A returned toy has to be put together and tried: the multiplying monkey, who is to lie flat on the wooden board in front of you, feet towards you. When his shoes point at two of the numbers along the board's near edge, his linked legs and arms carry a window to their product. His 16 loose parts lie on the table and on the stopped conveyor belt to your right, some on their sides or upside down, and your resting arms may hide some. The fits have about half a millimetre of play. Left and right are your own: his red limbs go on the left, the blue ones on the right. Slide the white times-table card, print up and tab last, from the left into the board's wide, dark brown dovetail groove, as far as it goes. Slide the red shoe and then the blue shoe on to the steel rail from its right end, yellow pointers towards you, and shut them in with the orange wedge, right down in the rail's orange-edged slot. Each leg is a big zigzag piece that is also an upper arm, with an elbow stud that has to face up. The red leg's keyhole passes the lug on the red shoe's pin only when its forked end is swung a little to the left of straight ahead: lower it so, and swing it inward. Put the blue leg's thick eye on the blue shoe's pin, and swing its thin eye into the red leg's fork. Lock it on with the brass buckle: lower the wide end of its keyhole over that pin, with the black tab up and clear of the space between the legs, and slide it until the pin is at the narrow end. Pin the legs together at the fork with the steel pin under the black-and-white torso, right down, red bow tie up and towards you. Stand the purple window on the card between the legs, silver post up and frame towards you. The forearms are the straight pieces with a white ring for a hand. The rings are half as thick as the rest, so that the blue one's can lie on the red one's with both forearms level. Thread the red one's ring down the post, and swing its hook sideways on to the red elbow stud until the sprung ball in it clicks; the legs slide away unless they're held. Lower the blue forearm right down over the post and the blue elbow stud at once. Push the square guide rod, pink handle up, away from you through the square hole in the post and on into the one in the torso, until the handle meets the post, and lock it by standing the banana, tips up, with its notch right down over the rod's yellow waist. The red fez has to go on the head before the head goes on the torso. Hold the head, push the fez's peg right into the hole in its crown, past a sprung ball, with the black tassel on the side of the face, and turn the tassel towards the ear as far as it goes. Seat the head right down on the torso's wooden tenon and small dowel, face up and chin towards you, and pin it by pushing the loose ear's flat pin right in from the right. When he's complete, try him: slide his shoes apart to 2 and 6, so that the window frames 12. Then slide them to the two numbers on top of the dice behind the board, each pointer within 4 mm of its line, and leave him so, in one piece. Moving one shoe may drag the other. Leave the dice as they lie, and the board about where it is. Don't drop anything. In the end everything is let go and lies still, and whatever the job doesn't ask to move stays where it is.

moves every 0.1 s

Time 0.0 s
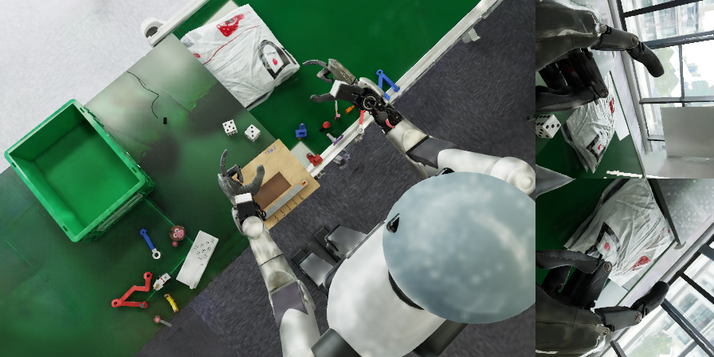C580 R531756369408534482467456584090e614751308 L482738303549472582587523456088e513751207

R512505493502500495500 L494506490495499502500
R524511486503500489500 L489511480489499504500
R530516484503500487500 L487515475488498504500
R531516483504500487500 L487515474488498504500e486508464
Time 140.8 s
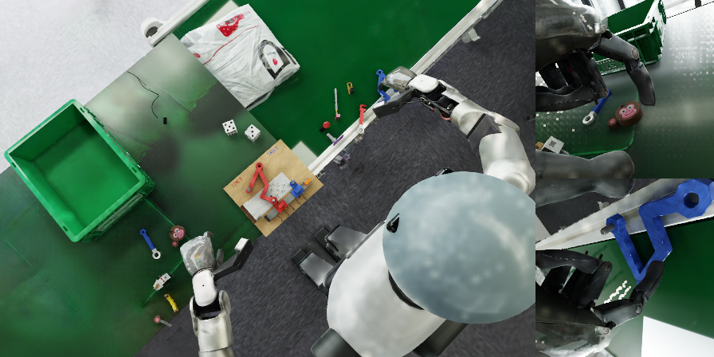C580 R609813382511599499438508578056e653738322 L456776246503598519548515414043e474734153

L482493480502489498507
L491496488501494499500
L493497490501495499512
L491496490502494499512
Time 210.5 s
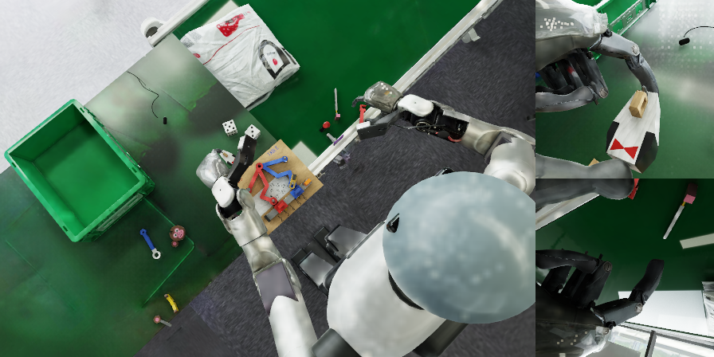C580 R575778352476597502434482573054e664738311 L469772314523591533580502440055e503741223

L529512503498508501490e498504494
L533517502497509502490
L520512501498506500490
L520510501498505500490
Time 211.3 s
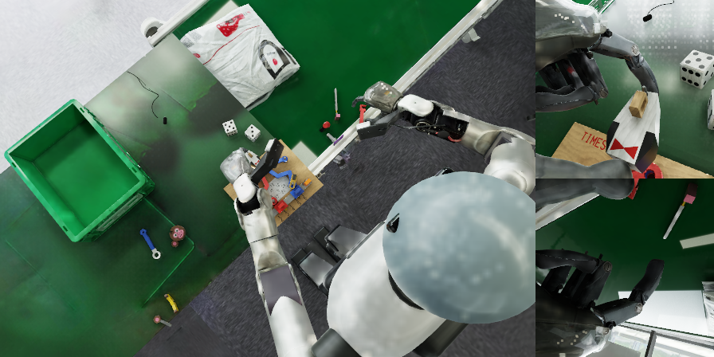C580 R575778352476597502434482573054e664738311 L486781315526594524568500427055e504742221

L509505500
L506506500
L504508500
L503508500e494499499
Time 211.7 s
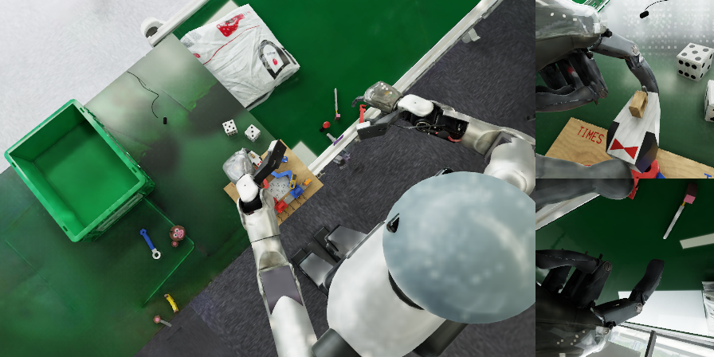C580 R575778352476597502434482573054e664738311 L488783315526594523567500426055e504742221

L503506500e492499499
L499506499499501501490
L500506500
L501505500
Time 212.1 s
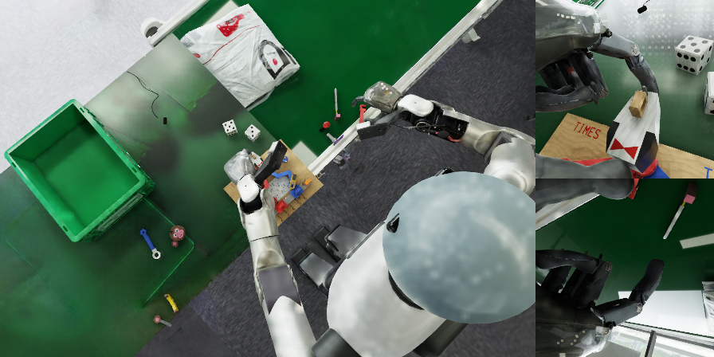C580 R575778352476597502434482573054e664738311 L488786315526594522567499426055e502742221

L501503500
hold
hold
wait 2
L500501501
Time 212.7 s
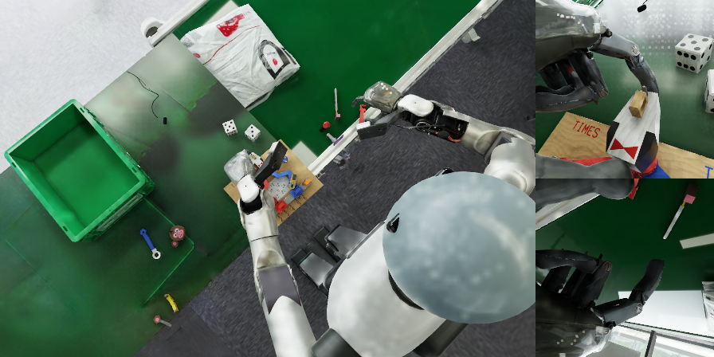C580 R575778352476597502434482573054e664738311 L488787315526594522567499425055e502742221

L499503501500501499490
L499502501
hold
L500502500
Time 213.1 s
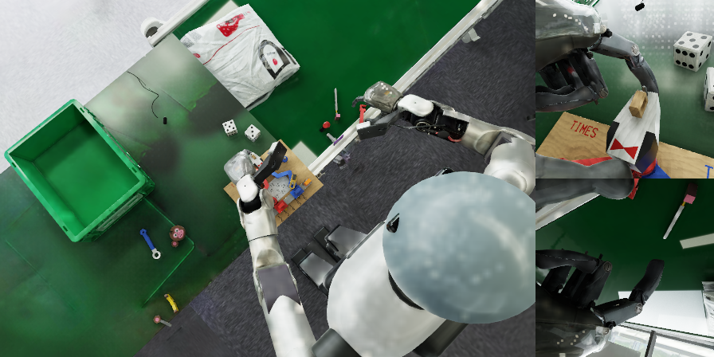C580 R575778352476597502434482573054e664738311 L488787315526594522566499425055e502742221

L500504500
L500505500
L500504500
L500504500e493498500
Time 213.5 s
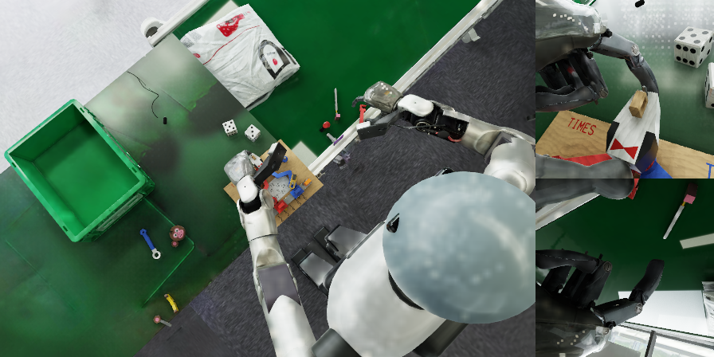C580 R575778352476597502434482573054e664738311 L489789315527594522566499425055e502741222

L500504501e493498500
L497503499
hold
hold
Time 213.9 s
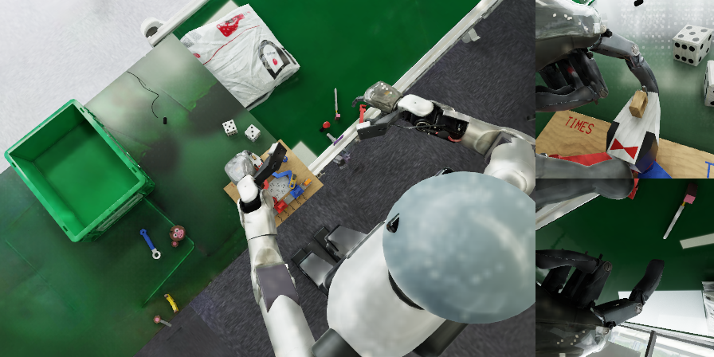C580 R575778352476597502434482573054e664738311 L488790315527594522566499425055e500741222

hold
L499503500
L499505500
L499506500
L500505501
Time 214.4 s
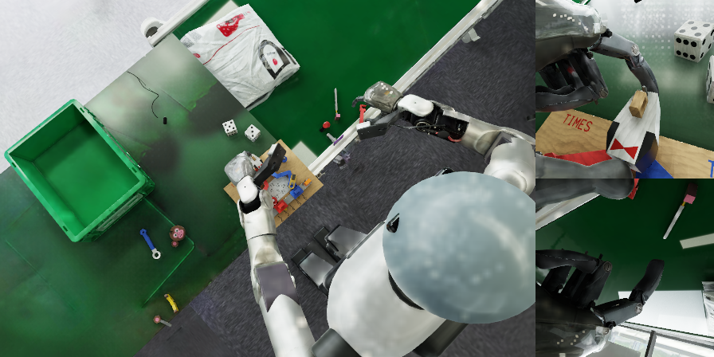C580 R575778352476597502434482573054e664738311 L488792315527594522566499425055e500740222

L500504501
L500504501
L500502501
hold
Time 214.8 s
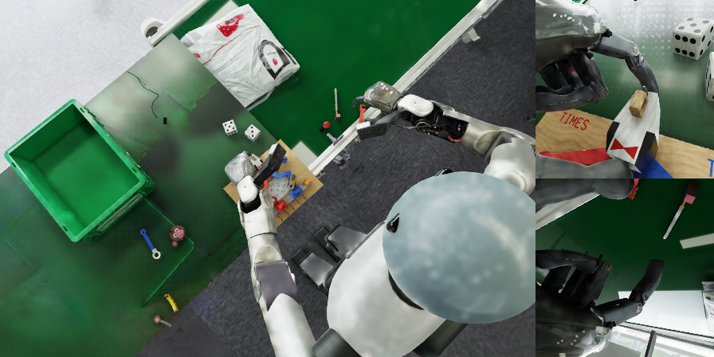C580 R575778352476597502434482573054e664738311 L488793315527594522566499425055e500740223

hold
hold
L500501500500500500522
L500500500500500500522
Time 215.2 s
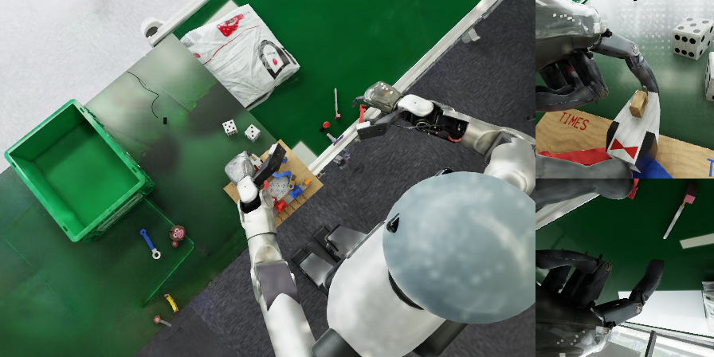C580 R575778352476597502434482573054e664738311 L488793315527594522566499425060e500740223

L500500500500500500513
hold
hold
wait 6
R497515498496500499500 L499493499
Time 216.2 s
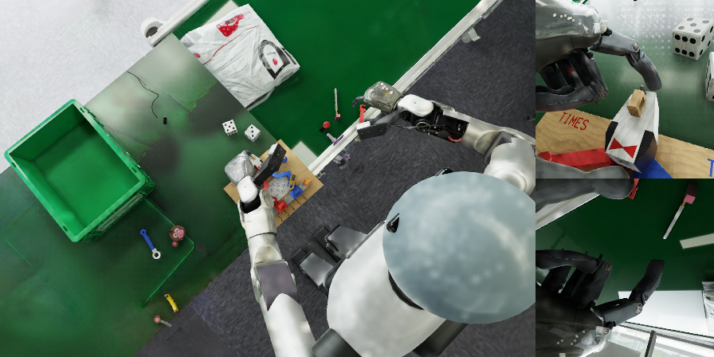C580 R574779352477597501434483573054e663738311 L488793316527594522566499425066e500740223

R493529496492499498500 L498486498
R493526496492499498500 L497488497
R492525498493500499500 L497486497
R491531497492500499500 L497479497
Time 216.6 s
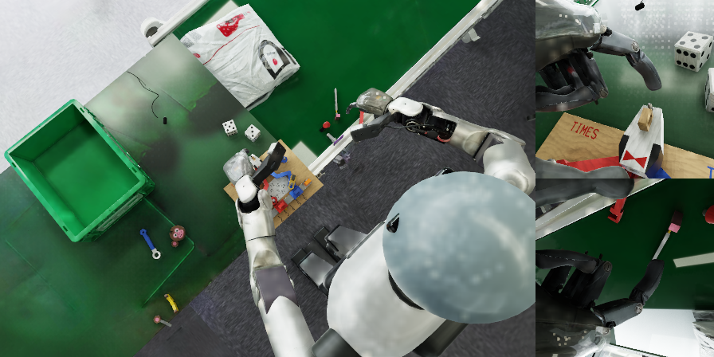C580 R572791350480597490433494574054e657742311 L488786315527594522565499424066e499741221

R492526496493500499500 L497481498
R492524497493500499500 L498493498
R492527497492500499500
R492525497493500499500 L500502499
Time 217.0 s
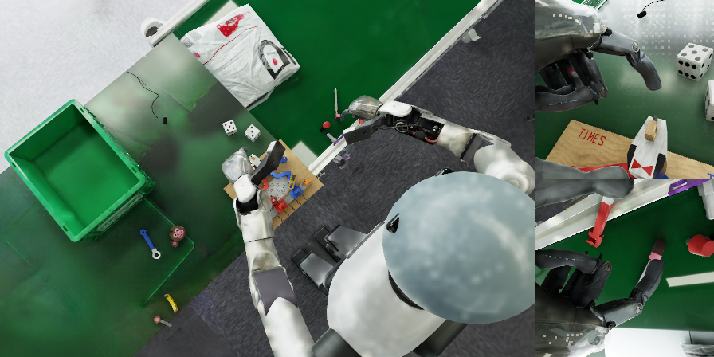C580 R570802349482596479433503574054e651745311 L487782315527594522566499424066e499742219

R494513499496500499500
R495510499497499499496
R496512499497499500500
R496513498497500500500 Le495499499
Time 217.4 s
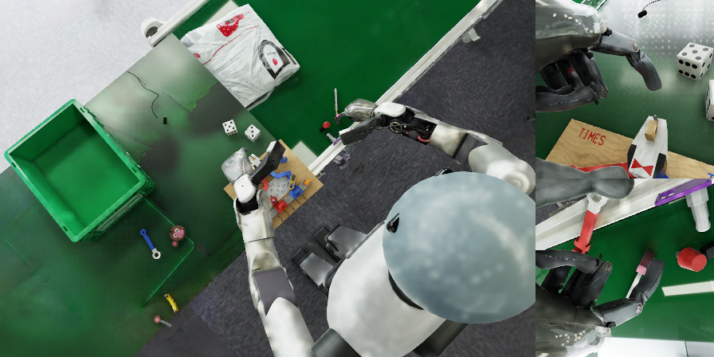C580 R568807348483595474432508573054e646747312 L487783315527594522566499425066e499742219

R497510499497500499500 Le495499499
R497508499 L498500500
R497506499498500500500
R498506499
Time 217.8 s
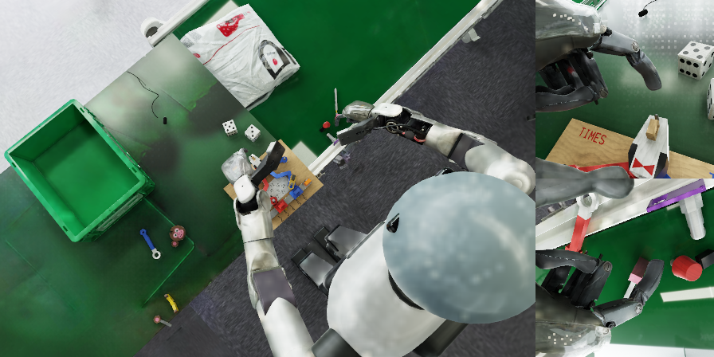C580 R567810348483594471432511573054e643748312 L487783314527594522566499425067e498742219

R498505499498500500500
R498505499
R498505499
R499504499499500500500
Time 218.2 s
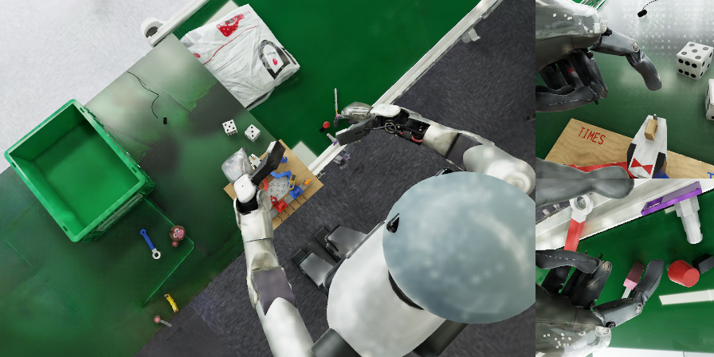C580 R566812348483594469433512573054e642748312 L487783315527594522566499425067e498742219

hold
hold
hold
hold
R499506499500499499483
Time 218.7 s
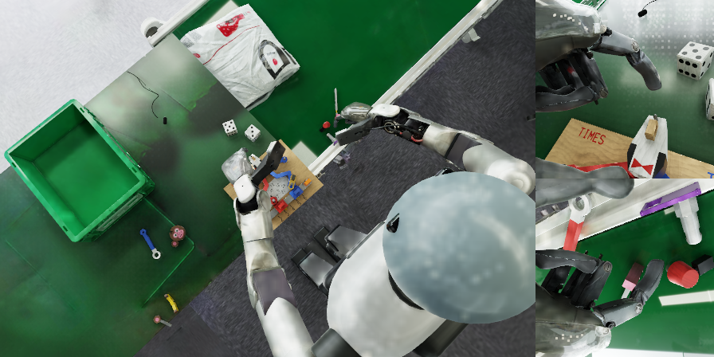C580 R566813347484594469432513573049e641748312 L487783315527594522566499425067e497742219

R499511499500499499483
R498514500501499500477
R498517499501499500484
R498517497500499500490
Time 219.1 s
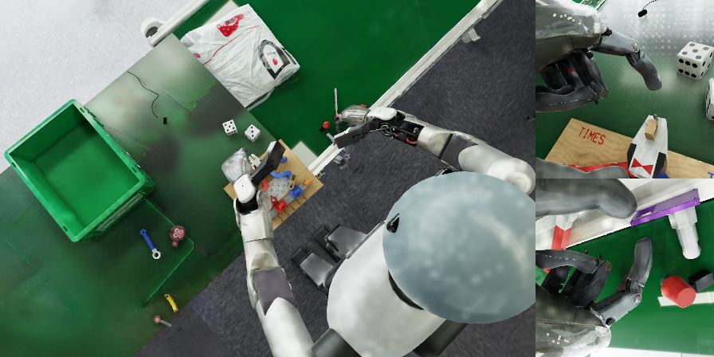C580 R566819347485594469431513572018e637749312 L487783315527594522566499425067e497742219

R497515497
R498508499500500500485
R498502500500500500487
hold
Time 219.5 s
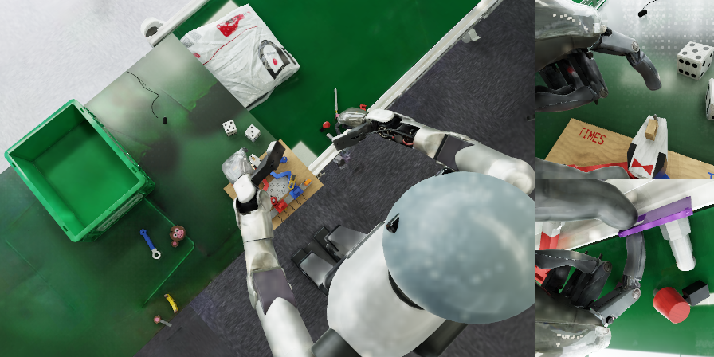C580 R566822346485594469431513571003e635750312 L487783315527594522566499425067e497742219

hold
hold
R500491500
R500482500
R503479501
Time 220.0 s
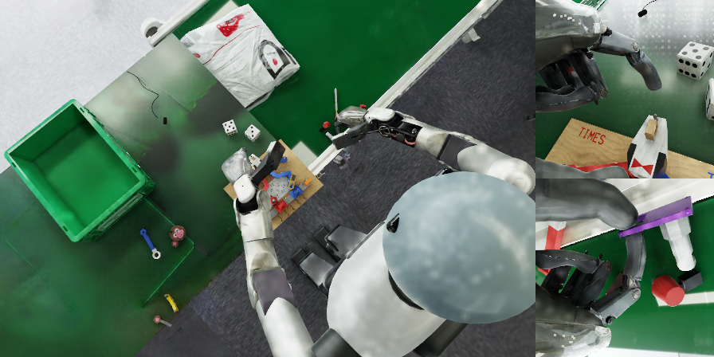C580 R565817346485594469431513571003e637749312 L487783315527594522566499425067e497742219

R504480501
R503489501
R503498501
R503501500
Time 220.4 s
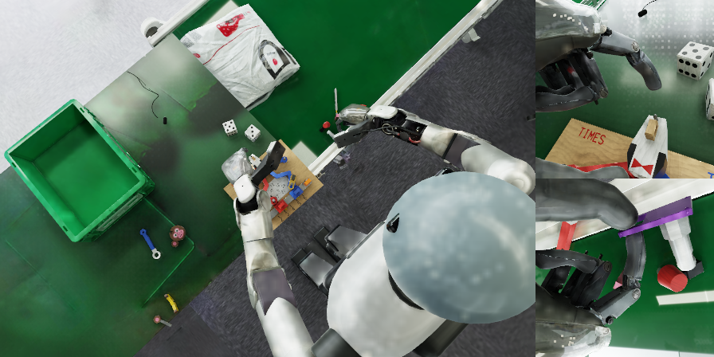C580 R565813346485594469431512571003e640749312 L487783315527594522566499425067e497742219

R502500501
R502500501
R502500501
hold
hold
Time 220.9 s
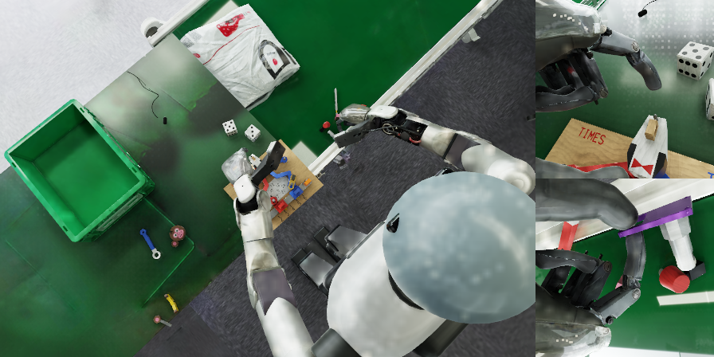C580 R565813346485594469431513571003e641748312 L487783315527594522566499425067e497742219

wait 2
R499486496501499500500 L496496496500500495500
R497472492503498501500 L493492493499501490500
R497467490503497501500 L490489492499501489500
R498468489502497500500 L490488493499501490500
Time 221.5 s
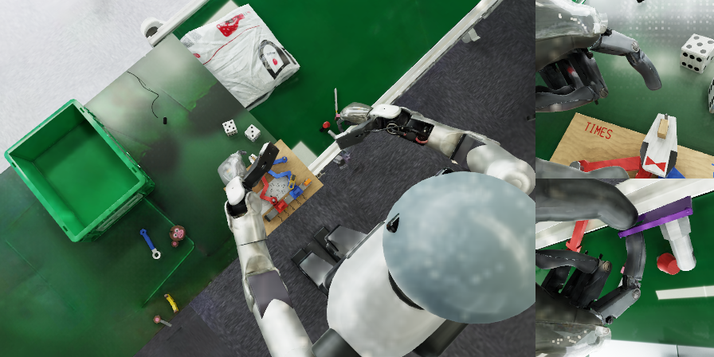C580 R564802343485595471429510570003e646747312 L485780312540590520564488424067e494742218

R497467490503497501500 L489489492499501489500
R497468490503497501500 L490489492500501489500
R495469488504496501500 L489489493500500490500
R492468487505495502500 L490489493499501489500
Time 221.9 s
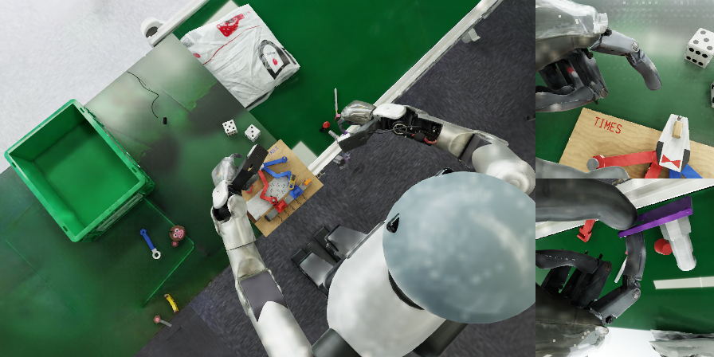C580 R562789338485596475425505566003e650746312 L481776308554582517560477423067e490740217

R491469487504495502500 L490489493499501489500
R488472486506495502500 L489490492499500489496
R483473485507494503500 L490490492499501489500
R481473484507493503500 L490490492499501489500
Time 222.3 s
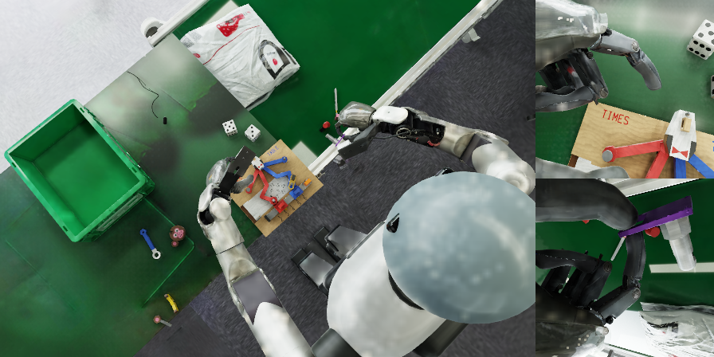C580 R557778332485597482420498560002e649746313 L478772305568572515553466423067e487738217

R477475484508492503500 L490489493499501489500
R474477482509491503500e479508498 L489490492499500488500
R475479483508491504500e478509496 L489490493499500489500
R473480481507491505500 L490491492499501489492
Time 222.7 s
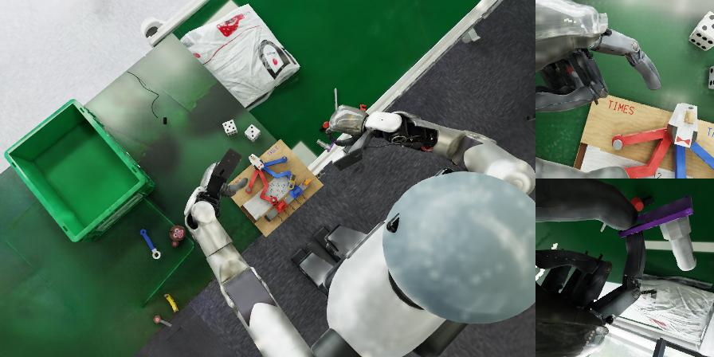C580 R548770326483598492414489549002e642748313 L474768302579560512546456423065e482735218

R472481482508491504500 L490489492499501489492
R473482484508492504500 L490490492499501490500
R471484485508492504500 L491490493499501489495
R469486484509491504500 L492490492499501488494
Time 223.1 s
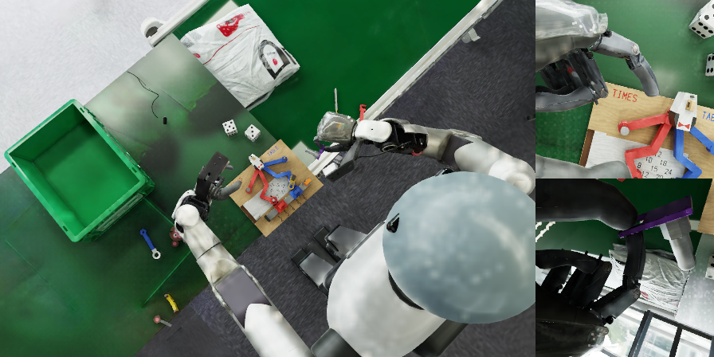C580 R538764319479598502409480537002e632748315 L471764298588546510536447423056e479732219

R470486485508491503500e471502501 L492490493499500489500
R469488486508492503500e470501500 L503497497499500493500
R466490484508491504500 L514503500500500497500
R467490485508491504500 L520506500500501497500e508512493
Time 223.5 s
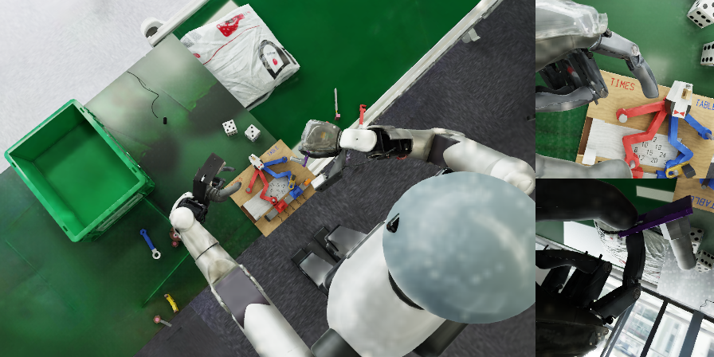C580 R526761313475596510406473522002e621748316 L473763297592538509531444423054e478731219

R466490487508492504500 L513505500e501506493
R465491486508491504500 L503504498
R466492486508491504500 L500501499
R466499488508492503500
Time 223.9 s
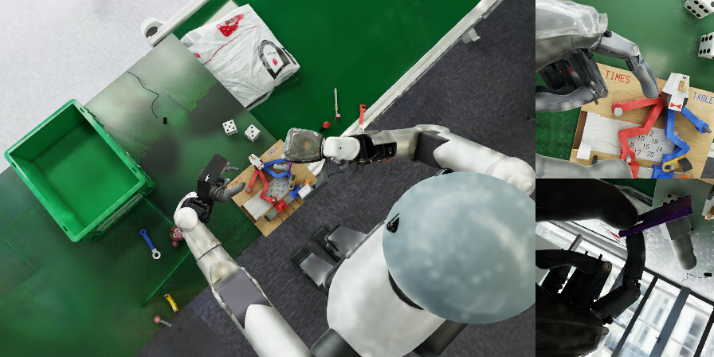C580 R513759308469593518406467508002e610746318 L475764297593537509530443424054e478733218

R466505488507493503500
R468506489506494503500
R480503493504496502500
R484504495503497501500 Le495500495
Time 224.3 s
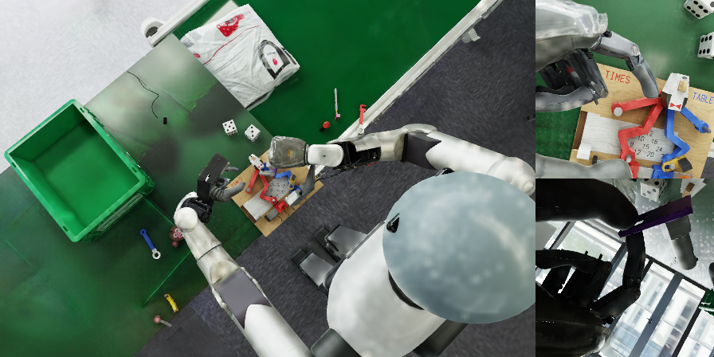C580 R502762305465591523407465499002e602743317 L475764297593537509530443423054e478733218

R484507495503497501500 Le494499495
R485507494502497501500 L498501498
R488505495502498501500
R490504497
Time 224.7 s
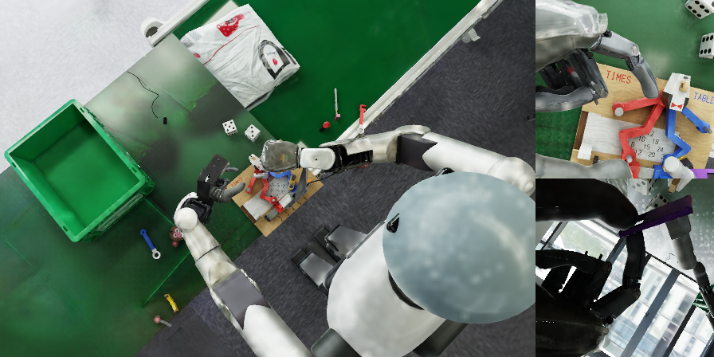C580 R498766304464590524407464495002e598742316 L475764297592537509530443424054e477732217

R492502497501498501500e492493504
R493502497e493493506
R494501501502499500500
R494502500
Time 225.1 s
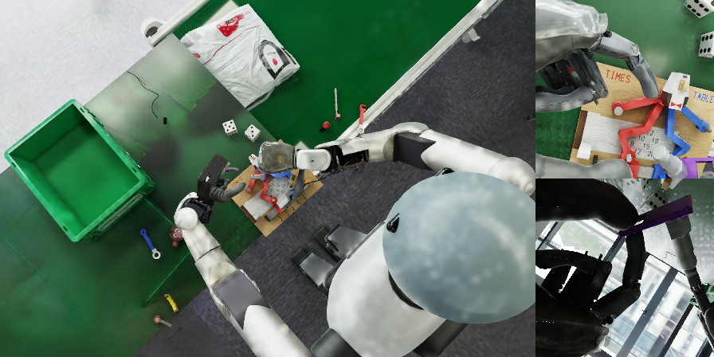C580 R495767303464590525407464494002e595741317 L475764297593537509530443424054e477732216

R494501497501498501500 Le494498496
R494501497 Le493498495
R496500498 L499502499
R498499498
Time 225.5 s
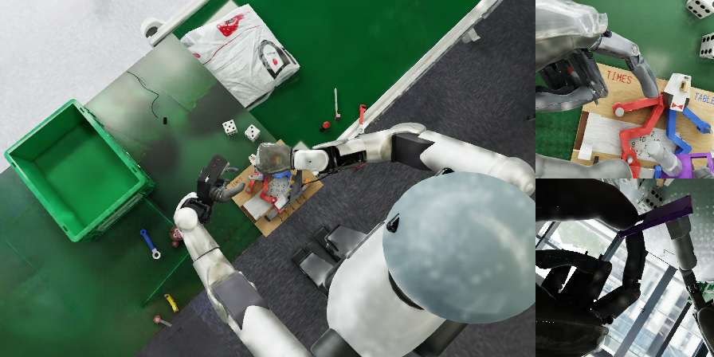C580 R494768303463589525407463492002e594740317 L475764297592537509530443424054e475732215

R499499498
R499499499
R499499499
R499499499
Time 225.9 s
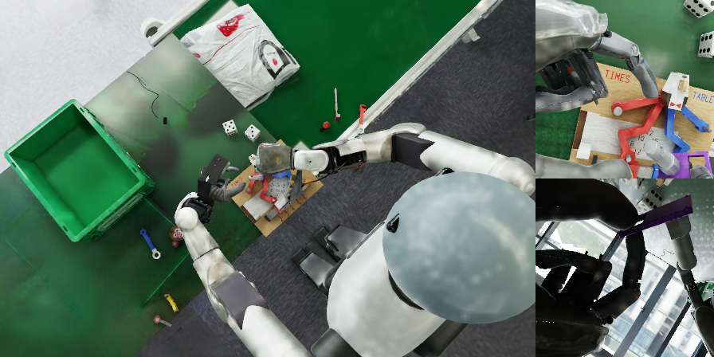C580 R494768303463589525407463492002e594740317 L475764297593537509530443423054e475732215

hold
hold
hold
hold
L507503501500500500485
